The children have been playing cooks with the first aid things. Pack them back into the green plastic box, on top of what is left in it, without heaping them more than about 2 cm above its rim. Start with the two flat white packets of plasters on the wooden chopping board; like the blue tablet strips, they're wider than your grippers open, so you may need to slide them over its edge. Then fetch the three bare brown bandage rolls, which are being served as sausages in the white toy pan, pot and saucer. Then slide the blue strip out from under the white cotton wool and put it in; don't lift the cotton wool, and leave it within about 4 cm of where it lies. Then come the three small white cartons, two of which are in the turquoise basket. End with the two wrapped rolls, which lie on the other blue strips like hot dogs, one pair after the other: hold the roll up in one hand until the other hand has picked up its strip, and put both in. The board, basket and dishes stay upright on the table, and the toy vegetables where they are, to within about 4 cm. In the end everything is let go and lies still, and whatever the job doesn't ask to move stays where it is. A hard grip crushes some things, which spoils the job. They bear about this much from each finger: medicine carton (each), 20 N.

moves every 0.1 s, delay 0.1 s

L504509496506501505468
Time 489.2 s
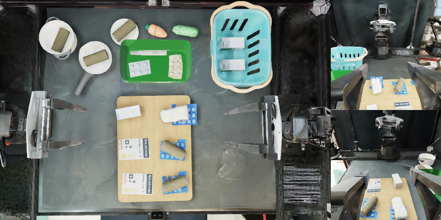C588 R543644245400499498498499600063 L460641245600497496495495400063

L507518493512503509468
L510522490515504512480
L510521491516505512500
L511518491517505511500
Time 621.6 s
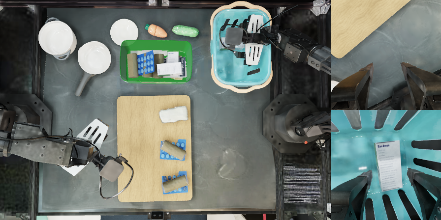C588 R570712317468592522505479598055 L456680232501600496440498420044

R494507500
R495506501
R495506501
R495504501
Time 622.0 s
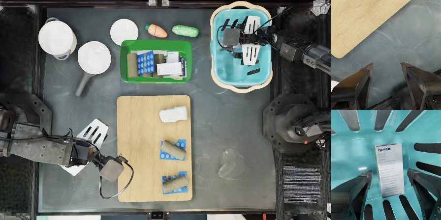C588 R569715318468592521505479598055 L456680232501600496440498420044

R496501500
R496499500
R497498500
R497498499
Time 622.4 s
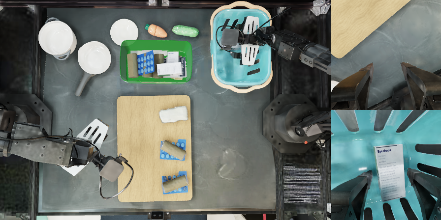C588 R568716318468592521505479598055 L456680232501600496440498420044

R497497499
R497498499
R499498500
R499498501
R500498501
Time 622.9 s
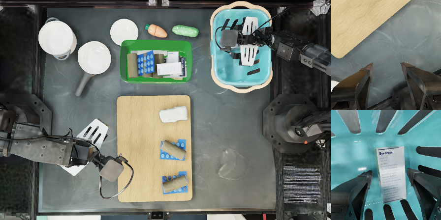C588 R568716318468592522504478598055 L456680232501600496440498420044

R500498501
R500498501
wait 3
R500500500500501500495
R500500500500501500495
R500500500500501500494
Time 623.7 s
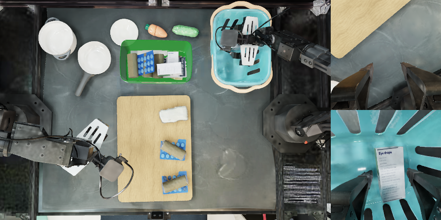C588 R568715318468592522504478598052 L456680232501600496440498420044

R500500500500500500494
R500500500500500500494
R500500500500500500494
R500500500500500500494
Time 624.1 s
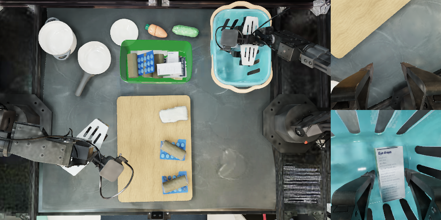C588 R568715318468592522504478598044 L456680232501600496440498420044

R500500500500500500494
R500500500500500500494
R500500500500500500494
R500500500500500500495
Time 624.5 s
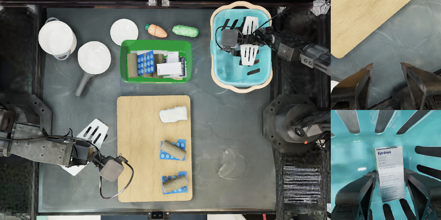C588 R568715318468592522504478598039 L456680232501600496440498420044

R500500500500500500495
R500500500500500500507
hold
R503486497
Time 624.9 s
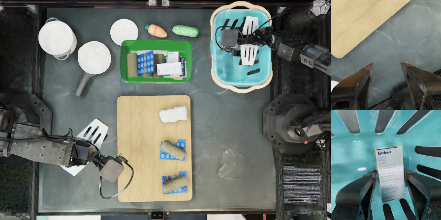C588 R568715318468592522504478597039 L456680232501600496440498420044

R507473494
R507456495
R506446498
R503438503500501500507
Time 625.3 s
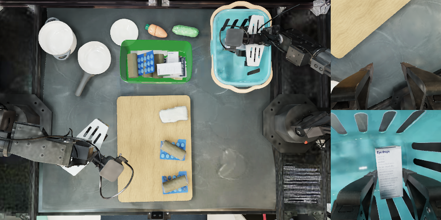C588 R570703315468592521504479598038 L456680232501600496440498420044

R500435504
R487440501
R475444499
R462463495
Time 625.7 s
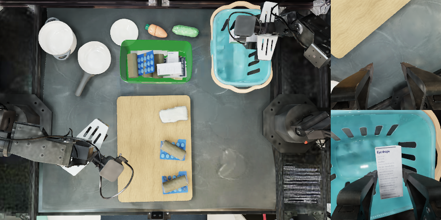C588 R567682314469593521506480598037 L456680232501600496440498420044

R458479493
R457491494
R457496495
R456499495
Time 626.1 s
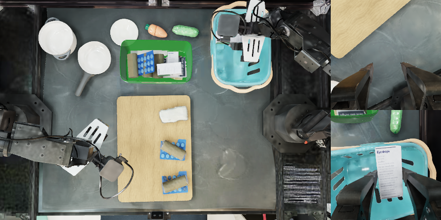C588 R553677311468592521506479598037 L456680232501600496440498420044

R455500495
R469501498
R469500498
R465500498501501501500
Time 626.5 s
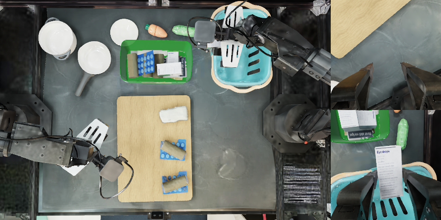C588 R542677308469593521505479598037 L456680232501600496440498420044

R457500495
R469500497
R469502498
R465505497
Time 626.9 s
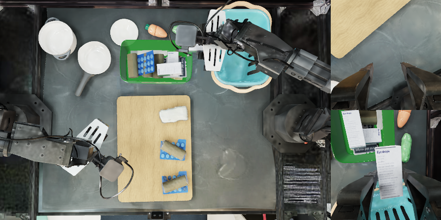C588 R531678306469593521506479598037 L456680232501600496440498420044

R458507495
R462517494
R469527497
R475531499501501500500
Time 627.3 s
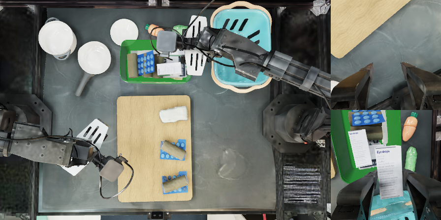C588 R519685303469593521506480598037 L456680232501600496440498420044

R482531502
R487528503
R492525504
R496523502
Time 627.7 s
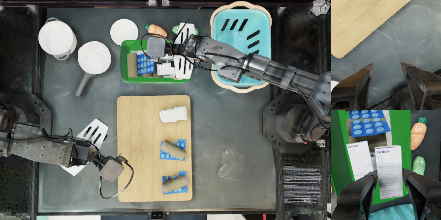C588 R514694304469592522507479598037 L456680232501600496440498420044

R498516501
R497513502
R497512502
R496512503
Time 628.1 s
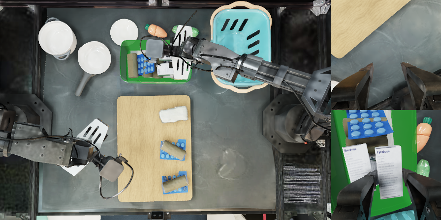C588 R514699304468592522506479598037 L456680232501600496440498420044

R497511502
R497510502
R497510503
R497510503
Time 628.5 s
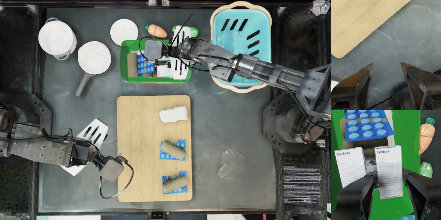C588 R513702305469592522506479598037 L456680232501600496440498420044

R497507503
R498504502
R499503502
R499502502
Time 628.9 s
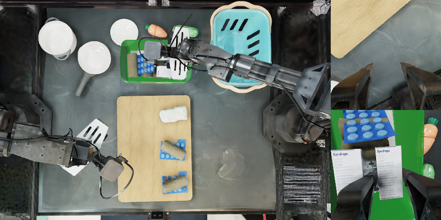C588 R512703305469592522506479598037 L456680232501600496440498420044

R499502502
R499502502
R499501502
hold
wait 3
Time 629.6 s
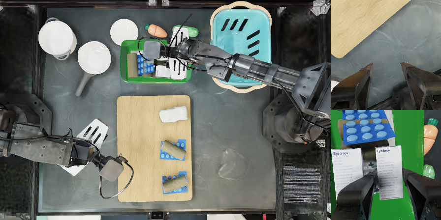C588 R512704305469592522506479598037 L456680232501600496440498420044

hold
R501500500500500500514 L499500500501500500513
R501500500500500500506 L499500500500500500513
L500500500500500500507
hold
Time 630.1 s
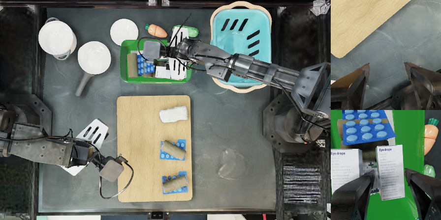C588 R512704305469592522506479598044 L456680232501600497440498420056

hold
hold
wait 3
R504486497
R508473494501499500500
